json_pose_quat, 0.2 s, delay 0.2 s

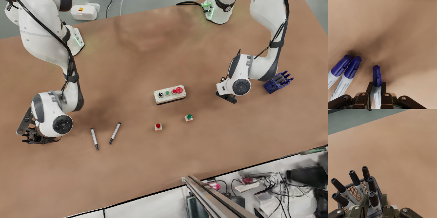R 543 -677 121, -26 -72 -65, -91 41 -10, 25. L 509 409 17, -38 34 -86, -67 -74 0, 15. Camera 827 -93 951, -26 7 -96, 24 97 0
{"right": {"position": [0.543, -0.677, 0.121], "rotation": [0.328, 0.476, -0.773, 0.264], "gripper": 0.025}, "left": {"position": [0.509, 0.409, 0.017], "rotation": [0.094, -0.899, 0.347, 0.249], "gripper": 0.015}}

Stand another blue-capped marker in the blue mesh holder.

{"right": {"position": [0.556, -0.640, 0.149], "rotation": [0.325, 0.508, -0.764, 0.231]}, "left": {"position": [0.511, 0.416, 0.067], "rotation": [0.116, -0.920, 0.296, 0.228], "gripper": 0.000}}
